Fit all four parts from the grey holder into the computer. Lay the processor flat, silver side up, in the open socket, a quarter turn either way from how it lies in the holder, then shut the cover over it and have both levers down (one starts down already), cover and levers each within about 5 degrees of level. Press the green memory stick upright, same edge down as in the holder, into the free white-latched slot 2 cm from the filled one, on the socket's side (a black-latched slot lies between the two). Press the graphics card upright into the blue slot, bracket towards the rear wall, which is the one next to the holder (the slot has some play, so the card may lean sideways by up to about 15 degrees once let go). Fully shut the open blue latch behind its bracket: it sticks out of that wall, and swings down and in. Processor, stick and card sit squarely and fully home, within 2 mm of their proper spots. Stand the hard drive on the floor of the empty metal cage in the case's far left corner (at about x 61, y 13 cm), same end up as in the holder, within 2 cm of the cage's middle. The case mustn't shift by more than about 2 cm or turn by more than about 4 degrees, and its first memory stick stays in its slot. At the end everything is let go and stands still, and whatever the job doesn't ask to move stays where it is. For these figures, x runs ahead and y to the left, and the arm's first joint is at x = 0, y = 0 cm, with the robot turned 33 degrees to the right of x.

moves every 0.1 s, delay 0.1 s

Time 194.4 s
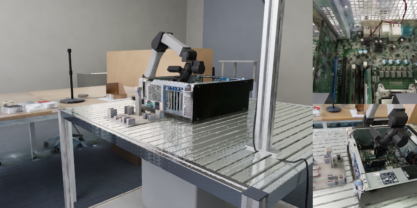C511 R533556580456582463439502579022

R500499500499501500477
R501500499499501500492
hold
hold
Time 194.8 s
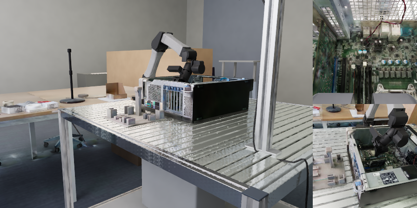C511 R533556580456582464439502579000

hold
hold
hold
hold
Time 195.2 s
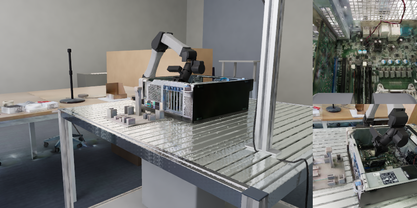C511 R533556580456582464439502579000

hold
R500500499
R499501499
R498501499
R498502499
R497502498
R497502498
